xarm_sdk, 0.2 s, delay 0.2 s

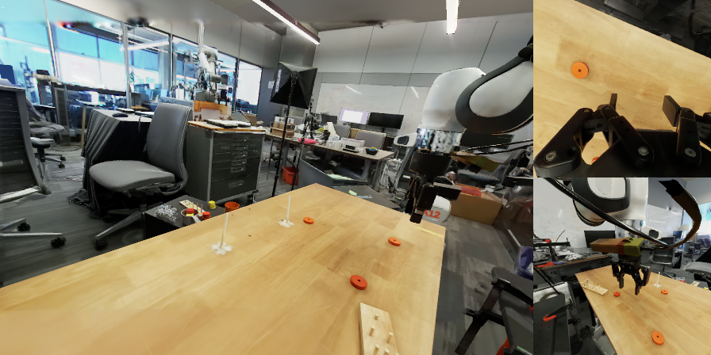R 418 -43 148, -4 3 -100, -36 93 4, 60. Camera 363 607 359, 63 -71 -30, -71 -69 13
arm.set_servo_cartesian([418.2, -43.4, 147.5, 177.8, -1.6, -158.9])
arm.set_gripper_position(602)

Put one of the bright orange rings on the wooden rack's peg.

arm.set_servo_cartesian([436.9, -101.9, 109.0, 179.3, -0.8, -156.8])
arm.set_gripper_position(606)
